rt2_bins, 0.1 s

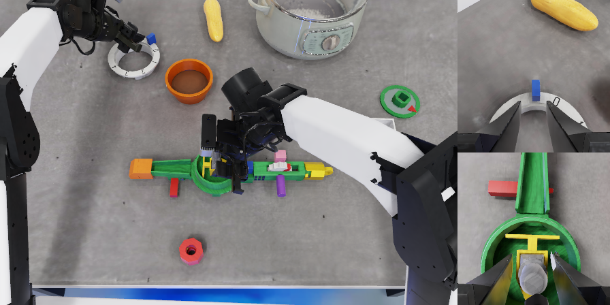R 321 21 47, -1 47 -88, 100 3 0, 34. L 619 213 77, 54 -45 -71, -65 -76 0, 23. Camera 4 -1 706, 46 0 -89, 3 -100 2

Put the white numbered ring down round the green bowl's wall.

0 128 128 128 128 128 128 156 130 126 124 128 129 128 189
